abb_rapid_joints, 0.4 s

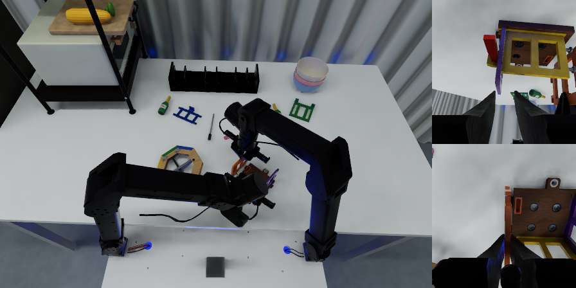R joints 38 110 93 -73 -2 77, 282 -86 98, 0 2 -100, -63 -77 -2, 6. L joints -77 102 70 -16 -26 148, 171 -128 121, 52 -50 -69, 62 78 -10, 23. Camera -171 4 853, 56 1 -83, 2 -100 1
T_ROB_R: MoveAbsJ [37.6,110.1,93.0,-72.6,-1.6,77.3], vmax, fine, tool0;
T_ROB_R: g_MoveTo 5.8;
T_ROB_L: MoveAbsJ [-76.7,101.7,70.5,-15.8,-25.7,148.3], vmax, fine, tool0;
T_ROB_L: g_MoveTo 22.7;

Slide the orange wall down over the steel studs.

T_ROB_R: MoveAbsJ [37.5,110.1,93.3,-74.0,-0.5,77.6], vmax, fine, tool0;
T_ROB_R: g_MoveTo 0.0;
T_ROB_L: MoveAbsJ [-79.0,104.6,70.9,-12.0,-31.2,152.6], vmax, fine, tool0;
T_ROB_L: g_MoveTo 22.5;
